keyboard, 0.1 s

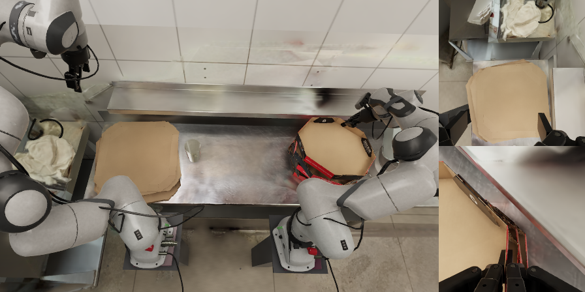R 692 1102 722, -43 88 18, 66 17 73, 4. L -458 665 599, -26 97 1, 5 0 100, 88. Camera 1284, 2 88 47, 100 -2 0

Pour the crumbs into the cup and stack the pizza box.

R> z32
